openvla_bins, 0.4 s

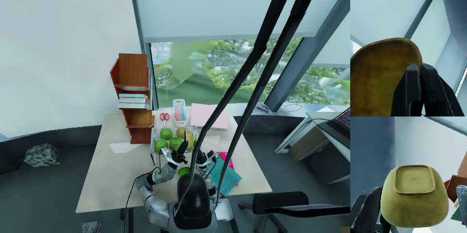R 108 149 750, -30 -91 -30, -3 -30 95, 69. L 51 120 690, 50 -86 -4, 38 27 -88, 2. Camera 1021, -1 -67 -74

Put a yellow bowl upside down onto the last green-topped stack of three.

117 103 117 130 129 119 209 129 129 127 129 128 129 0
